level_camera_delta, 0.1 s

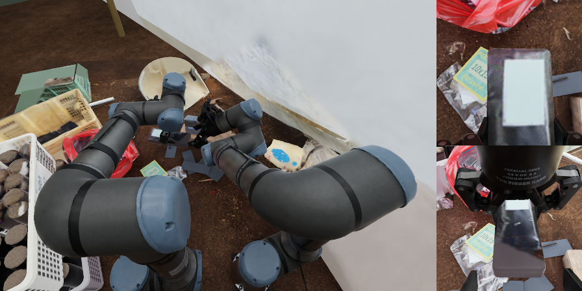R -114 681 582, -75 64 15, 20 0 98, 88. L -226 711 606, -27 96 5, 20 0 98, 66. Camera 919, 0 79 62, 100 0 0

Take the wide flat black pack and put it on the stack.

R473522506500500500500 L500500500500500500460
